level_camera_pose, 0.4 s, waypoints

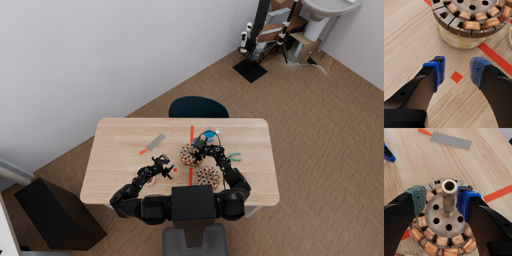R -33 1196 523, -74 57 36, 44 0 90, 37. L -153 1250 457, 59 60 54, 68 -1 -73, 30. Camera 1370, -2 88 48, 100 2 0
R492799381426557536544500590037 L462812364559560554568499427030

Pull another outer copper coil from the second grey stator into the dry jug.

R493799382424558529536500593000 L473813369563558552564499423031
